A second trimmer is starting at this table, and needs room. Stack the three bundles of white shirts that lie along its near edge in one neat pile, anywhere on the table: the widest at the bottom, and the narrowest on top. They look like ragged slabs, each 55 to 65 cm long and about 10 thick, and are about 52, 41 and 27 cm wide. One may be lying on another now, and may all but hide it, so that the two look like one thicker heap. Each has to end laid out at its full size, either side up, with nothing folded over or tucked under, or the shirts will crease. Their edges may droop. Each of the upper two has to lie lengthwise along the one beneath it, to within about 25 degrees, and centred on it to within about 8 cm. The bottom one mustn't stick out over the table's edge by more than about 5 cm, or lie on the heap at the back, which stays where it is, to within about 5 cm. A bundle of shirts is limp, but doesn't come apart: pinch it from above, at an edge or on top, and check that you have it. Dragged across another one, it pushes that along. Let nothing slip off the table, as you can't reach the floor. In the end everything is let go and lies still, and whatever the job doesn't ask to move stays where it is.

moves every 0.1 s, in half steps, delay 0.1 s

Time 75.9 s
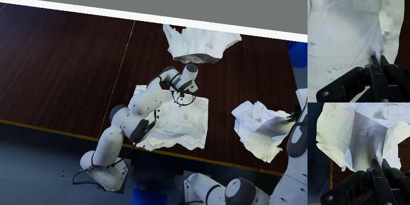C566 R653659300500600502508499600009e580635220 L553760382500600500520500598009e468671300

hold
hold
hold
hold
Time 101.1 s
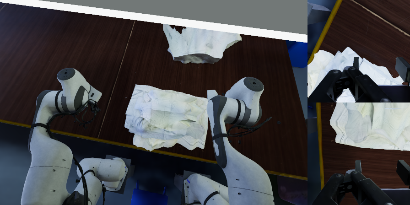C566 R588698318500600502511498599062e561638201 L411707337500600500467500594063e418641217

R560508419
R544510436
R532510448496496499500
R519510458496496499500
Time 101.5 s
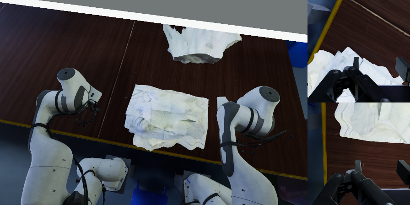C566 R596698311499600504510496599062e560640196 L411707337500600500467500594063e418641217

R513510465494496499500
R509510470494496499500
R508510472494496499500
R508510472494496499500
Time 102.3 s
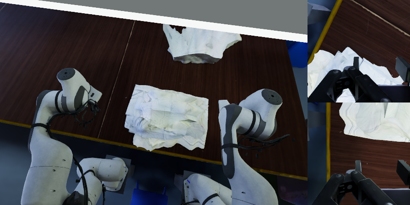C566 R598699306499600501508499600062e559640194 L411707337500600500467500594062e418641217

R499500496
hold
hold
hold
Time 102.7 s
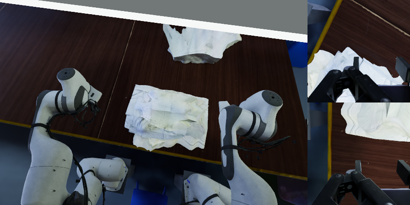C566 R598699305500600501508499600062e558641193 L411707337500600500467500594062e418641217

hold
hold
hold
hold
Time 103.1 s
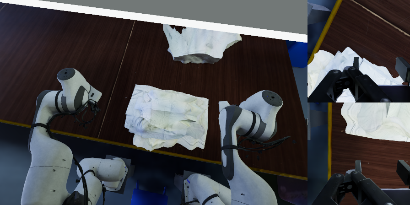C566 R598699305500600501508499600062e558641193 L411707337500600500467500594062e418641217

hold
hold
hold
hold
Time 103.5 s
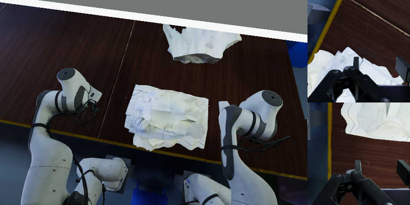C566 R598699305500600501508499600062e558641193 L411707337500600500467500594062e418641217

hold
hold
hold
hold
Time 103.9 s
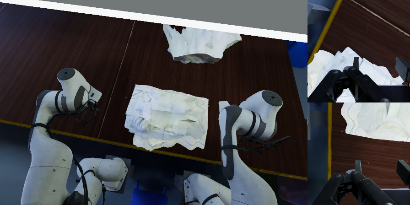C566 R598699305500600501508499600062e558641193 L411707337500600500467500594062e418641217

hold
hold
hold
hold
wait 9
done
